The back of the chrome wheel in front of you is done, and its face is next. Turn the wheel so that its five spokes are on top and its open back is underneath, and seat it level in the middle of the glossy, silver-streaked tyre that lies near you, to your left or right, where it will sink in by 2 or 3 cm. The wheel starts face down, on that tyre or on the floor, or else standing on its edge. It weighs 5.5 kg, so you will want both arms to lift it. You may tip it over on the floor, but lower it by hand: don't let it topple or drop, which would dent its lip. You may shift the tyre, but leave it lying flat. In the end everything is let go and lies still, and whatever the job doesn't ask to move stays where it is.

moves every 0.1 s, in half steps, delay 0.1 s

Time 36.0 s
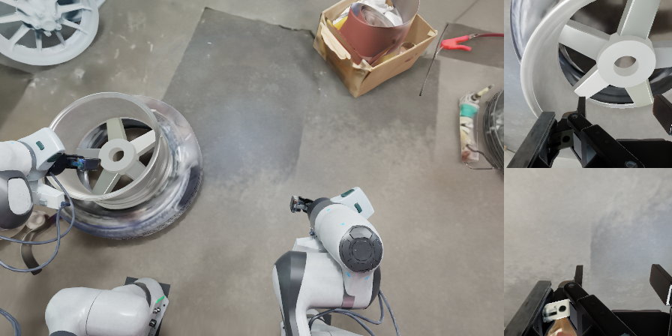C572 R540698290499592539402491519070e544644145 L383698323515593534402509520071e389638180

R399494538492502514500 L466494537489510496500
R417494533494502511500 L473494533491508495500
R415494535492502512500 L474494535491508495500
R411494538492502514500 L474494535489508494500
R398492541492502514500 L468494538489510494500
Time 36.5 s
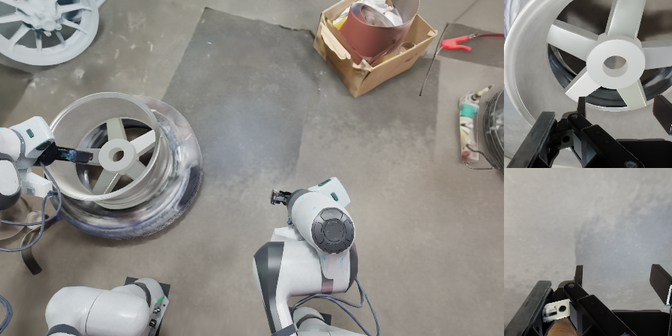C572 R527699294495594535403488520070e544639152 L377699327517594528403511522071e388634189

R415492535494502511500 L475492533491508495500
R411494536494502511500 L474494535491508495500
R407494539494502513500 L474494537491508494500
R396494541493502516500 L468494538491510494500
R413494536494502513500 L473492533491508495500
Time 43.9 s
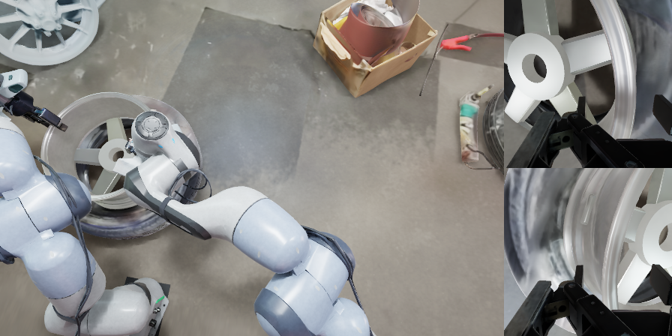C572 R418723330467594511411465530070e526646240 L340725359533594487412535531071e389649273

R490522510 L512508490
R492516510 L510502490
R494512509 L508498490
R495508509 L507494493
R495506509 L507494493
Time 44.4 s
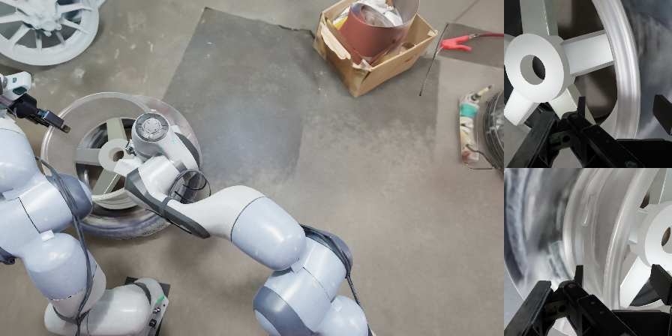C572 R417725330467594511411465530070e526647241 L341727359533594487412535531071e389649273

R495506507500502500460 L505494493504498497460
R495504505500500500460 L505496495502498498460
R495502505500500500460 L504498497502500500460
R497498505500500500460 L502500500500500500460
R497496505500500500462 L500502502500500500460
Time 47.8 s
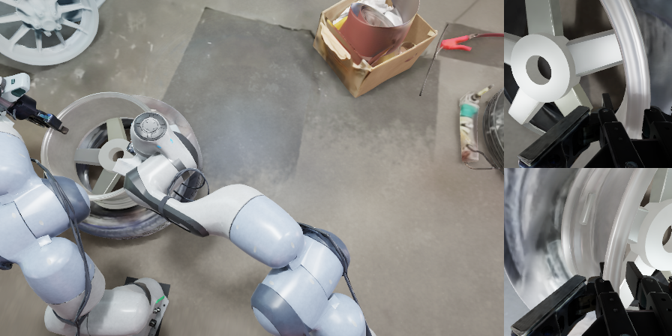C572 R417726331467594511411466531024e525648242 L342726358534593488412536531024e390647271

R480402522512502510490 L509420506508498499490
R476390525512502512490 L509412506508498499490
R474380527515502514490 L510402508510498498490
R473370529517504513490 L512394508510498498490
R476360527517504513490 L516384507510498498490
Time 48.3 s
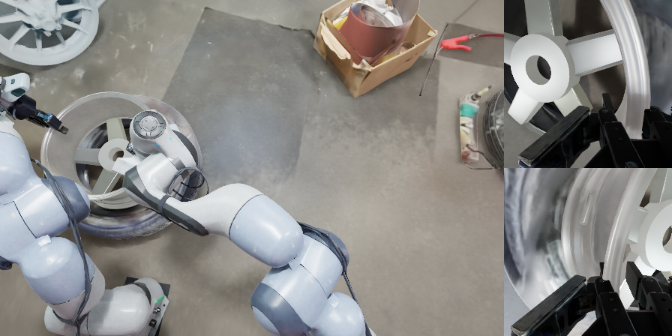C572 R417725331468594510411466531024e525648242 L342726358534593488412536531024e389647271

R476362527517504513490 L516384507510498498490
R482354526517504515490 L521374504510498498490
R482358524517504513490 L521376502510498498490
R483362521517504513490 L522376498509498496490
R493356518517502513490 L529370493509498496490
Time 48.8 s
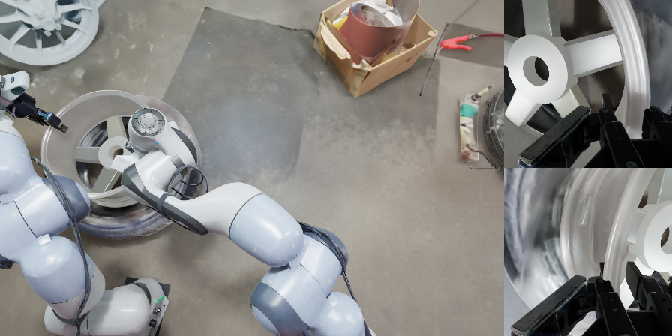C572 R416723332467594510411466531024e524649242 L342725359533594489412535532024e389647271

R493360516517502513490 L529372491508496497490
R500352514517502513490 L538364487508496497490
R500354514517502513490 L538364487508496497490
R500356512516502511490 L538366485507496495490
R500358510516504511490 L536370484507496495490
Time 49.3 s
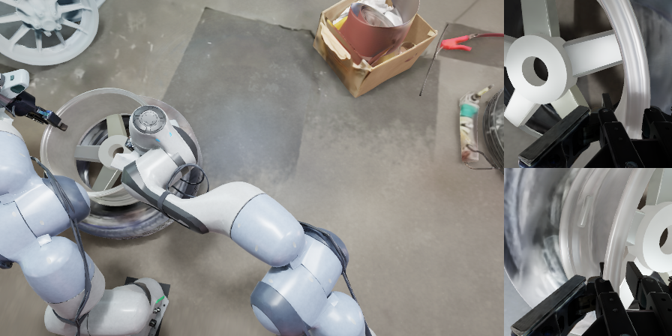C572 R417722333466594510411465531024e525648242 L342724360533594489412535532024e389647271

R511350504516504511490 L547362479507496495490
R509352505516504511490 L547364477507496495490
R509354505518504511490 L545364478507496495490
R505358505518504511490 L541368479508498497490
R514354501518502511490 L550362473508496497490
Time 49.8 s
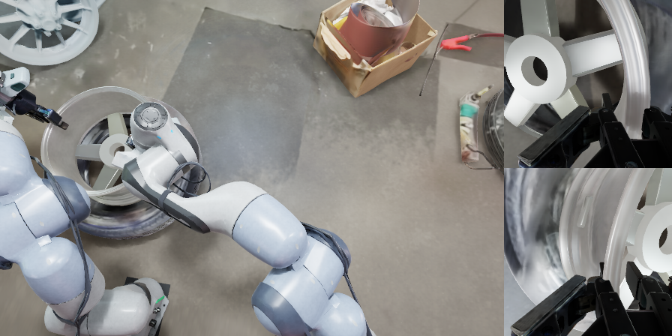C572 R418720333467594510411465531024e525648242 L344722361533594490412535532024e390647271

R512358500518502511490 L548364471508496497490
R510362500518502511490 L548368471507496495490
R526356495518502511490 L563362466507496495490
R521360492518502511490 L558368463507498495490
R519364491518504511490 L555372464505498495490
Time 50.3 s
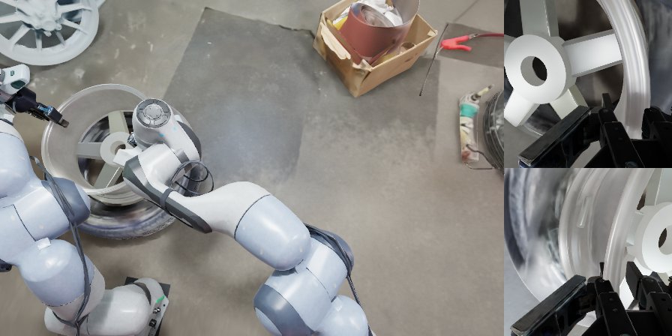C572 R421717333466594509412465531024e527646240 L346719361533594490412534532024e391646269

R530360488518504509490 L566368460507498495490
R525364490518502509490 L560372461507496495490
R519368493518502511490 L554374462507496495490
R535364490520502509490 L570370459507496495490
R527370491520502511490 L562374463507496495490
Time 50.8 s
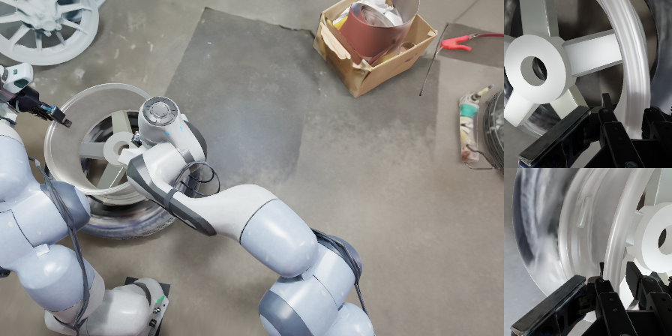C572 R425714332466594509412465531024e529644238 L350717360533594489412535531024e392643267

R523374494520502509490 L558378463509496494490
R537370491520502509490 L572374461509496494490
R529374493520502509490 L564376462509496494490
R523376492520502509490 L558378463509496494490
R539374489520504509490 L574376460509496494490
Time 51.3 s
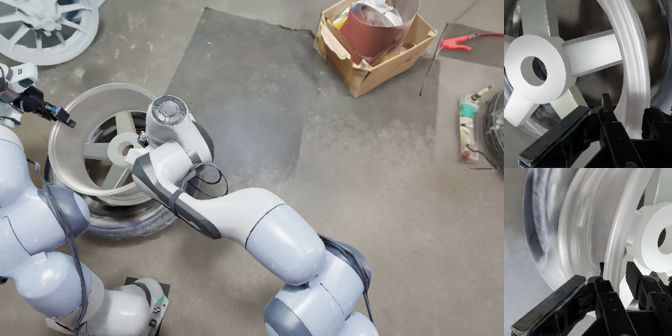C572 R430713331466594509411465530024e531641235 L355715359533594489412535531024e394641263

R531376490520504509490 L566378462509496494490
R549374487520502509490 L584374457509496494490
R539376491522504508490 L574376460511496494490
R527378493522504508490 L563380464511496494490
R539380489522504508490 L574380460511496492490
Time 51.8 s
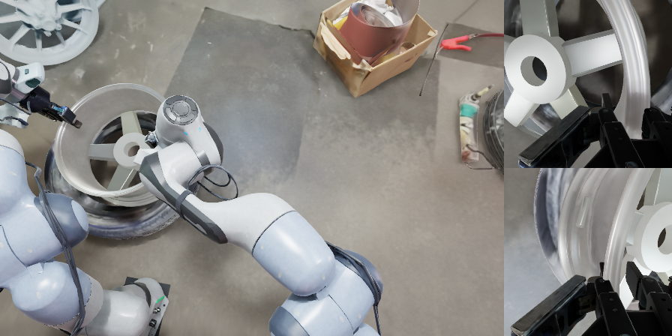C572 R436711330466594509411465530024e534638231 L362714357533594489411535531024e395638259

R554382486520502509490 L590382456509496492490
R547384490520502509490 L582382457509496494490
R537386493521504506490 L571384463511496492490
R545386492523504506490 L580384461511496492490
R557390488521504506490 L592386455511496492490
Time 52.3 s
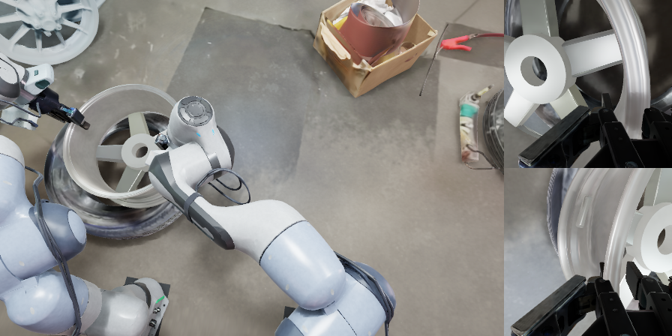C572 R443710329466594508411465529024e536635226 L369713356534594489411535530024e396636254

R547390490522504508490 L582386457511496492490
R537390493521504506490 L570386461511496492490
R545390492523504506490 L580384461511496492490
R557392490521504506490 L592384457511494492490
R549392491521504506490 L582384459511494492490
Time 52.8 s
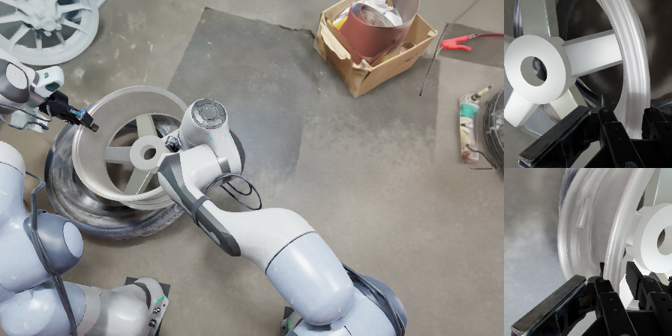C572 R451710327465593508411465529024e538633221 L376713353533594489411535530024e397634250

R538392495521504506490 L573384463511494492490
R547390492521504506490 L580386459510496490490
R559392488521504506490 L592384455511494492490
R551392489521504506490 L584384457511494492490
R539392493521504506490 L572386461510496490490
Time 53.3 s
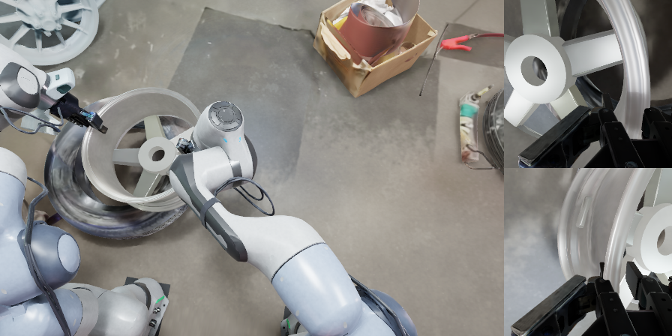C572 R459710325465593508411464528024e539631216 L384713352533594489411535529024e397632245

R547390490521506504490 L580386459510496490490
R559392488521504506490 L592384455510496490490
R549392491519504507490 L582384457510494490490
R539392493521504506490 L572384461510494490490
R547392492521504506490 L580384457512496490490
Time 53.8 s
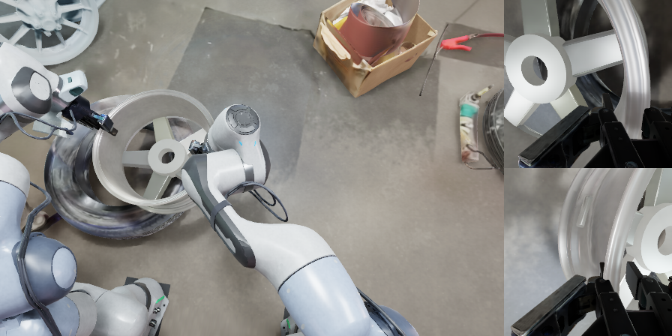C572 R468710324466594508410465527024e540630210 L392713350534593490411536529024e397630241

R559394488521504506490 L590384456512496490490
R549394489519504507490 L582384457510496490490
R539392491519506507490 L570384461510496490490
R547392490521506504490 L578384458510496490490
R559394488521506506490 L590384456510496490490
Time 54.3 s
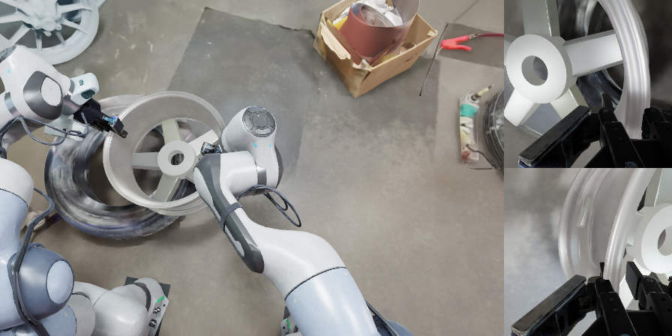C572 R475710322466594508410465527024e541629206 L400713348534593490411536528024e397630237

R549396489521504506490 L582384457510494490490
R539394493521504506490 L570384459510494490490
R547394490519504507490 L578384458510494490490
R556394486519504507490 L589382454512494490490
R549396489519504507490 L580382457512496490490
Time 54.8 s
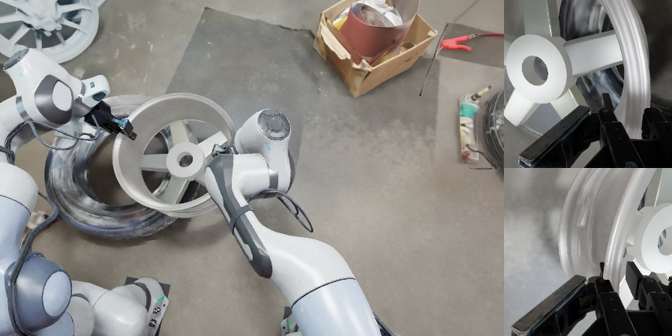C572 R483710321466594508410465526024e542628202 L408713346534593490411536527024e397629234

R537394491519506507490 L568384459512496490490
R545394488521506506490 L576384458512496490490
R556396486519506507490 L587384454512496490490
R549396487519506507490 L580384457510496490490
R537396489519506507490 L568384459510496490490
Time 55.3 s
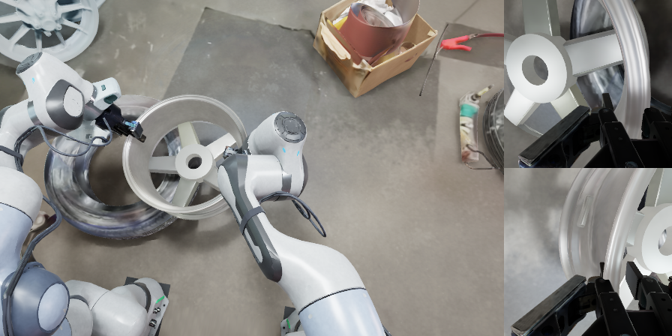C572 R492710319466594508410465526024e543628199 L416713344534593490411536527024e398628231

R545396488519506507490 L576382458510496490490
R556396486521506506490 L588382456512496490490
R547396490521504506490 L580382457512496490490
R535396492521504506490 L568382459512496488490
R543396488519506507490 L575382456512496488490
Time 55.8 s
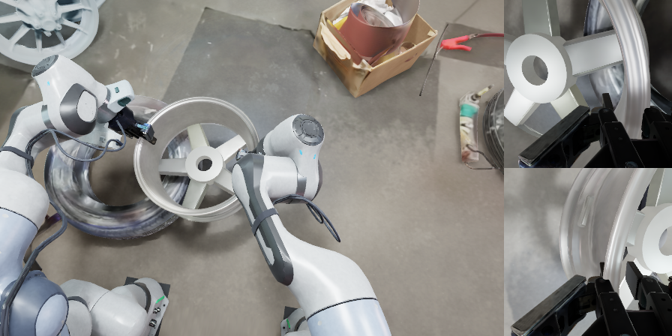C572 R500710318467594508409466525024e544628195 L424713342534594490410535527024e398628229

R554398484519506507490 L585382454512496488490
R547398488519506507490 L579382455512496488490
R537398489519506507490 L568382459512496488490
R545396488519506507490 L576382458512496486490
R556398486521506506490 L587382454512496486490
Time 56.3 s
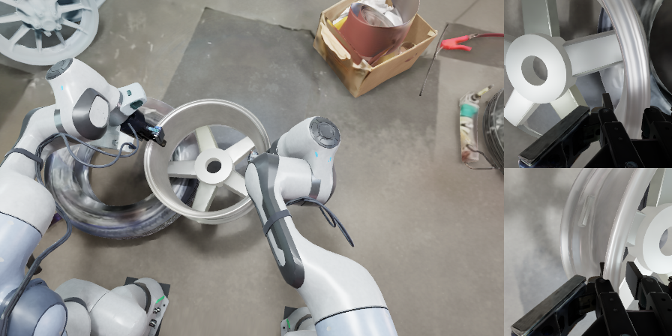C572 R507710316467594507409466525024e544628193 L431712340534594490410535526024e398628227

R549398487521506506490 L580382457512496486490
R537398489521506506490 L568382461512496486490
R545396488519506507490 L578382458511496484490
R556396484519506507490 L589382454511496484490
R549396487519506507490 L582382457511494484490
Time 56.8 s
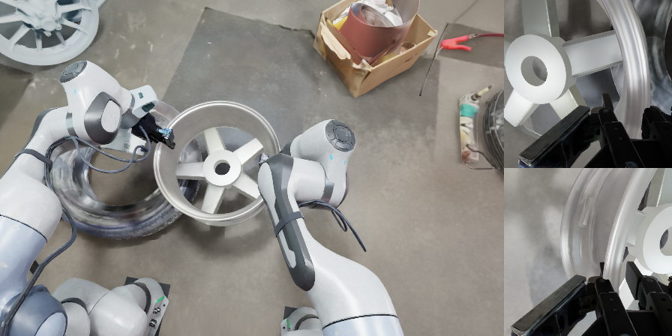C572 R515710314467594507409466524024e545628191 L439712338533594491410534526024e399628226

R537396489521506506490 L570382459511496484490
R545396488521506504490 L578382458511496482490
R556398486521506504490 L587382454511494482490
R549398487521506504490 L579382455511494482490
R539398489521506504490 L570382459509494482490
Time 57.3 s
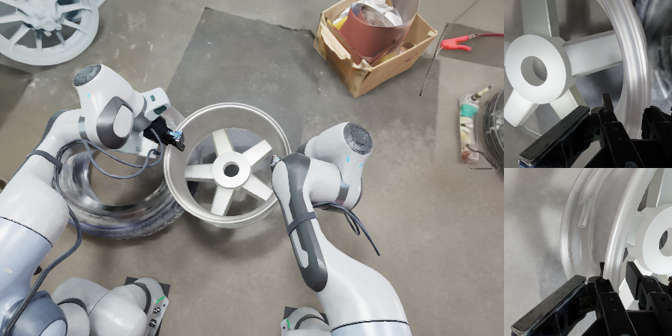C572 R523710312466594507409465524024e546628189 L447712336533594491409534526024e399628225

R549398487521506502490 L579382455509494482490
R535396490521506502490 L566382460509496482490
R551398487521506502490 L581380455509494482490
R543398488521506502490 L572380457509494482490
R554400486520506500490 L583382455509494482490
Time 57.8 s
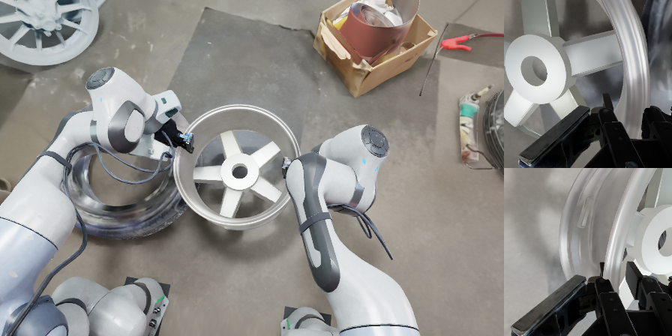C572 R530710311465593507410464523024e547628188 L454712335533594492409534525024e400628225

R541400489520506500490 L572384457509494482490
R547402488520506498490 L575384456509494480490
R546402486520506498490 L575384456509494480490
R548406485520506498490 L577386454509494480490
R546408486520506498490 L575386456509494482490
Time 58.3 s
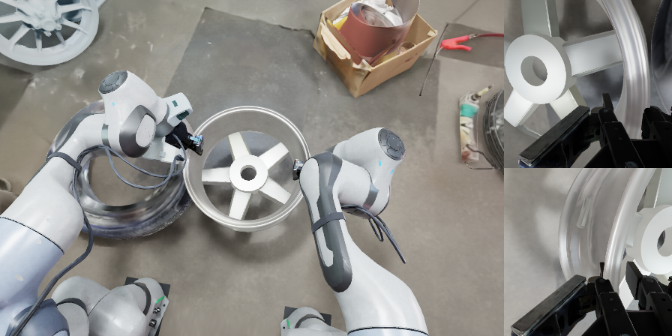C572 R537710310464593507410464523024e547628187 L461713333533594492409534525024e401628225

R542408486520506498490 L572388457507494482490
R534408488518506499490 L564388458507496482490
R525406492518506499490 L556386462507496482490
R523408492518508499490 L553388464507496481490
R521412494520508498490 L553390466509496480490
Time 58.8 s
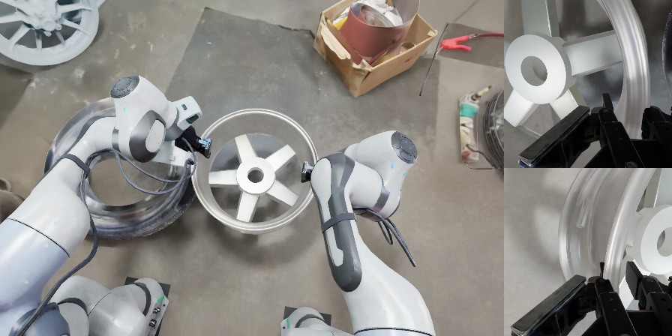C572 R542711308464593507410463522024e548628187 L466713331533594492409534524024e402628224

R523414494520508498490 L555392466509496480490
R525416493520508498490 L555392466509496482490
R522414496520508497490 L551390469507496482490
R518410497520508497490 L547386469507496482490
R512408500520508497490 L544384472507496482490
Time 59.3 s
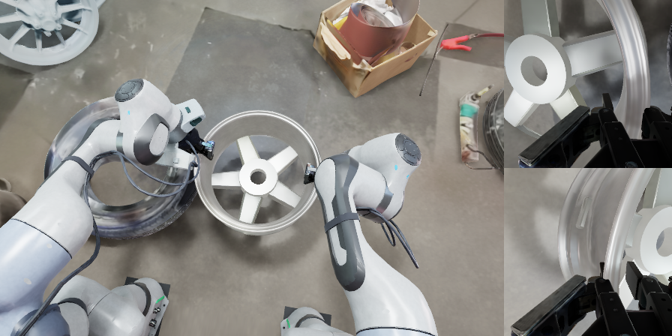C572 R544712307464593506410463522024e548628187 L468715330533594492409534524024e402628225

R512406500520508497490 L542382472507496482490
R512406500520508497490 L542382474509496482490
R512406500520508497490 L542382474509496482490
R512406500520508497490 L542382474507496482490
R512406500520508497490 L542382474509496482490
R512406500520508497490 L542382474509496482490
R512406500520508497490 L542382474507496482490
R512406500520508497490 L542382474507496482490
R512406500520508497490 L542382474507496482490
R512406500520508497490 L542382474509496482490
R500500500500500500490 L500500500500500500490
hold
R492490503 L492488503
R490458514508502499490 L489446508506500497490
R488416522514502500490 L488394512511500492490
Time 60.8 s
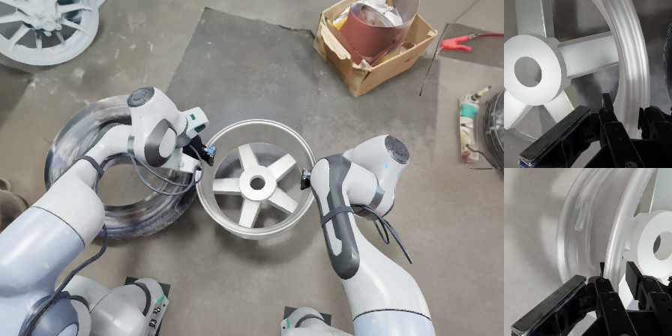C572 R542724305463593498410465524024e549628193 L466730329529595486408531523024e405628230

R484386525520504498490 L484360515514498489490
R480358526524504498490 L482346513514498487490
R475328531528504499490 L478340512514498487490
R472278539536506498490 L476308514516496485490
R472226546542506499490 L475264521519494482490
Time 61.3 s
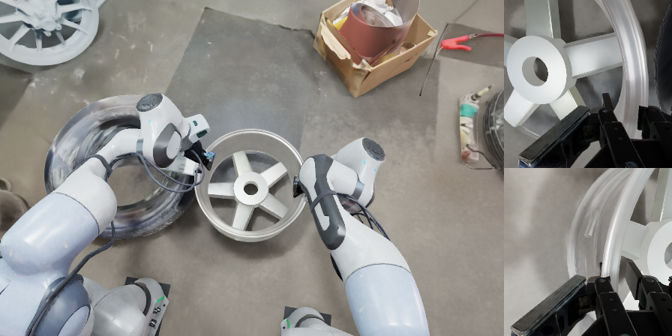C572 R539745303463592486409467527024e550628206 L461746328523596482407527524024e408630236

R468190548548508498490 L477202529524494477490
R468166550550508497490 L483122540529492470490
R444116563557510500490 L458092548532490472490
R437086568562508497490 L442088551532490472490
R439086570564510497490 L442086551532490472490e394464326
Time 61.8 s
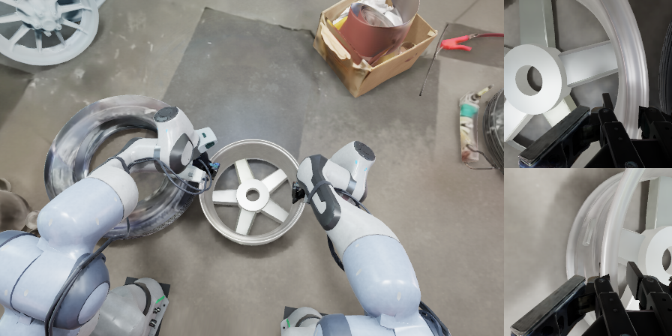C572 R541756301462590479409469528025e552630215 L463758326521595478407526524024e413632244

R441090565564510497490e459480270 L444086549532490472490e394464324
R442106549559510498490e460482276 L447080544532490472490e393462322
R440092553560510497490e459480268 L447082542532490472490e393462322
R443096547559510498490e461480267 L448078540530492472490e391462318
R444090549560510497490e458478262 L448080538530492472490e391462320
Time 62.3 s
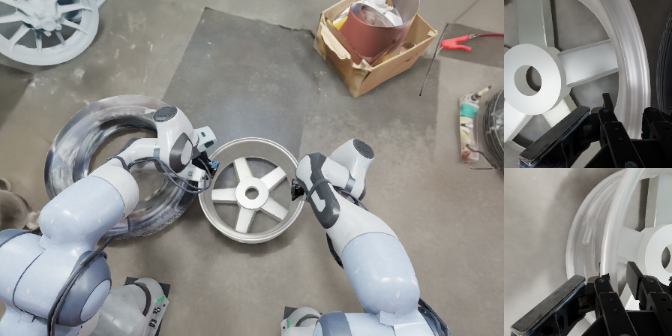C572 R539754304463591481409468527025e552631216 L462757329521595479406526524024e413632245

R450102539559510498490e461480267 L454098528530492472490e394464324
R457122522553510499490e464482275 L467082520527494471490e391462318
R458096528557510498490e461478257 L464090516525494471490e391462322
R460096525556508496490e461476255 L465124508524492473490e399468333
R473096521556510494490e462474249 L483094507525494469490e395464322
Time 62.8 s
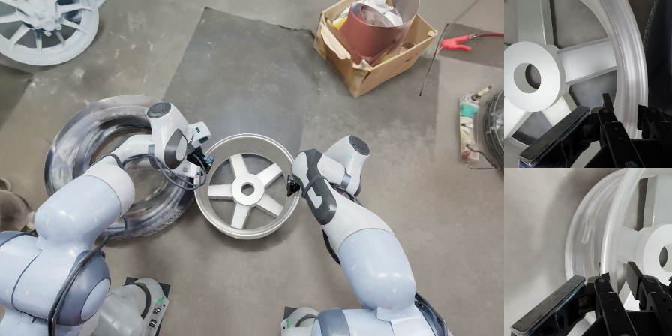C572 R536755307461590482410466527025e552631218 L458757332520596481406524524024e413632244

R477094520557510492490e461474245 L485090507525494469490e393462320
R477094520559510491490e460474243 L485086505525494469490e391462318
R477096518559510491490e460474243 L485094505523494470490e391462320
R481106509555510492490e461474247 L492092499523494470490e393462320
R479094508557510492490e459472237 L487086496523494470490e388460317
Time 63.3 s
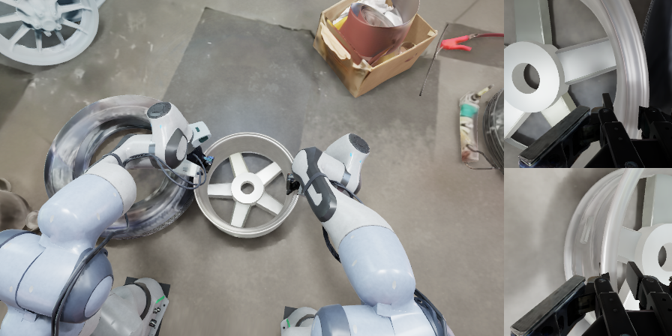C572 R536755309460590482410466527025e552631219 L458757333520596482406524524024e413632245

R479096506557510492490e457470235 L487098494523494470490e391462318
R482116493553510491490e461474245 L493118485521494472490e398464325
R485114486550510493490e462474243 L498092480519494470490e390460312
R482108489552510493490e460472241 L494106479521492470490e393462318
R484106489551508491490e459472237 L498114478521492470490e397462319
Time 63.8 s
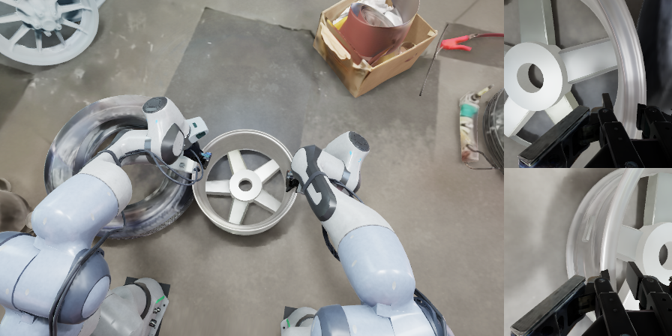C572 R535752311461591484410465526025e552631219 L455757335520597483406523525024e413632245

R487114486550510493490e462472241 L502086475521492468490e389458308
R485110486551510491490e459472237 L500086476521492468490e386458307
R487116484549510491490e462472241 L502088475521492468490e389458308
R488136478546512494490e464476252 L507086472521492468490e388456307
R485116482549510491490e460472241 L501086473521492468490e388458307
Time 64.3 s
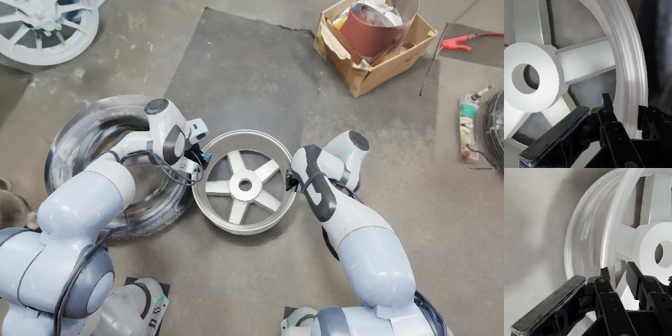C572 R535752312460590484410465526025e551631213 L456756336520596483406524525024e413633246

R482118481549512491490e460472239 L499104472521492470490e391460312
R481142471545512492490e462476253 L507124470521492472490e401464321
R480228447532508496480 L509108460519492470490e395460309
R490388433516504497488 L503106461519492470490e393458310
R502510455 L500126464519490472490e398462315
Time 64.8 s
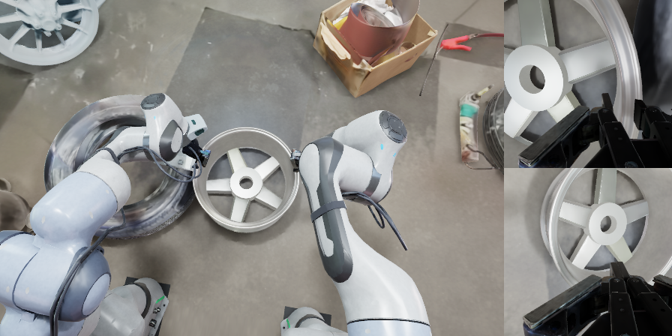C572 R532696312463592509410462520000e547628191 L455755337521596483406524526025e412633245

R510560476492502499500 L505108460519490470490e395460309
R509562484492502499500 L503104461519490472490e392458306
R506540489 L501114461519490472490e393460312
R502514489 L503098461519490472490e390456304
R500492490 L503096461519488472490e390456304
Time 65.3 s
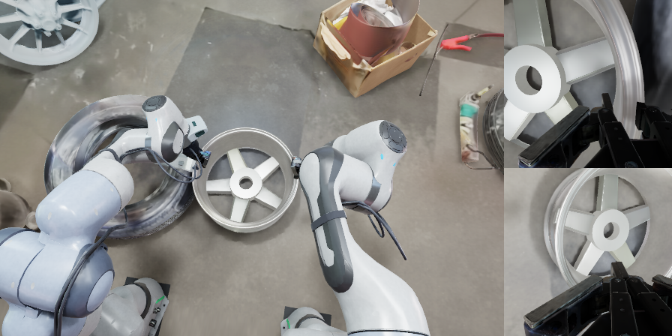C572 R533706310462593505411462524000e547628187 L455756337521596483407525526025e413633246

R503484491 L503096461519488472490e390456304
R505484491 L500112464521488472490e393460310
R505486491 L505100460519488472490e391458308
R505492491 L504106463519488472490e391458310
R505498493 L506096462519488472490e388458307
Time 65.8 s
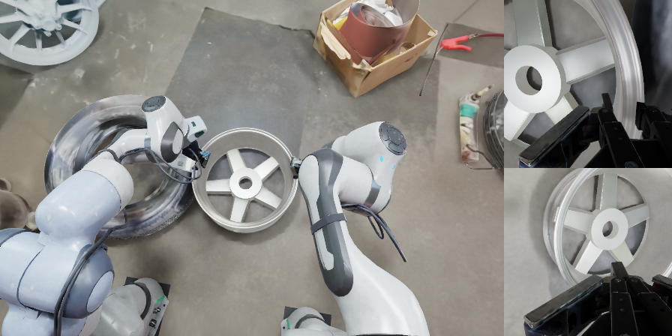C572 R533704310463593507410462523000e547628186 L455756337521596483407525527025e413633246

R505504493 L503094461519488472490e388458307
R503508495 L503096461519488472490e388458307
R501506496 L502102463519488472490e391458308
L503092461519488472490e388456305
L503094461519488472490e388456307
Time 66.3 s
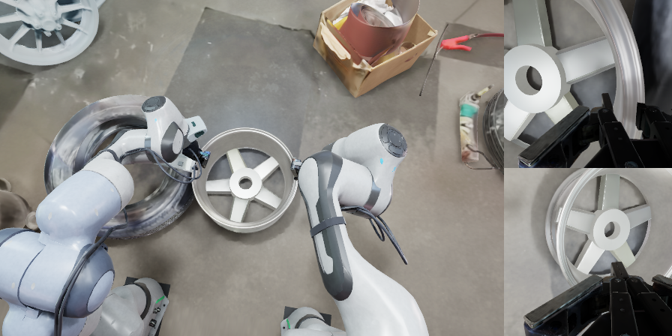C572 R533704309464593507410463522000e547628185 L455755337521596483407525526025e413633246

L501102461519488472490e391458308
L499112462520488474490e394460314
L505096460519488472490e390456306
L501108461520488474490e393460310
L507098460519490472490e393458308
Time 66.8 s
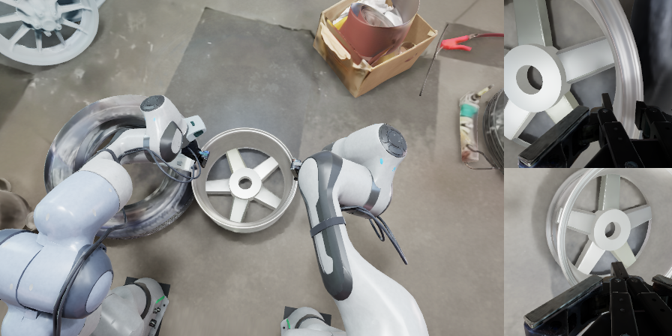C572 R533704309464593507410463522000e547628185 L455756337521596483407525526025e413633246

L505090460519488472490e388456303
L505090459520488474490e388456305
L501100461520488474490e391458308
L505090459520490474490e388456305
L503096461519490472490e388458307
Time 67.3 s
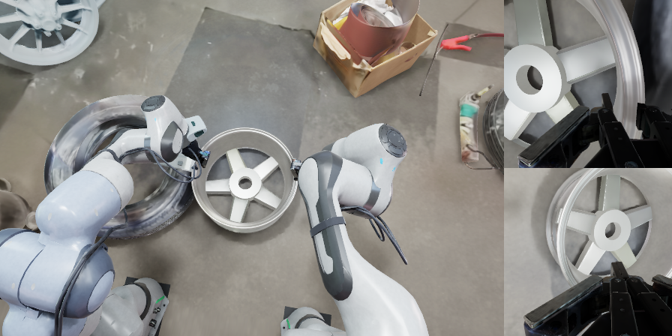C572 R533704309464593507410463522000e547628185 L456749337522596482407526526025e412632244

L494148465522488476490e404466326
L513150461519488472479e411468331
L522142453517490473485e408466325
L508208440513490479492
L492346434506492491500
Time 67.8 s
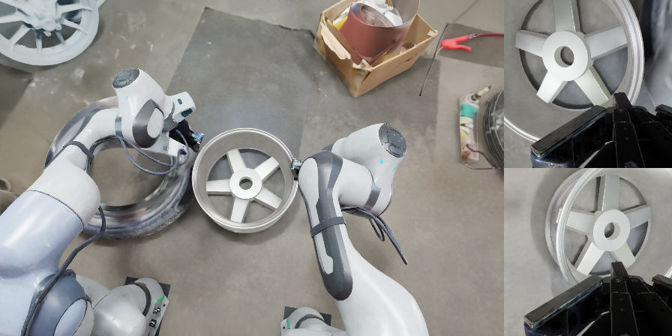C572 R533704309464593507410463523000e547628185 L456709338532594493410533527000e404629232

L498464452498494498500
L507520468492494503500
L510526476491496504500
L511514480492494503500
L509500484496496503500
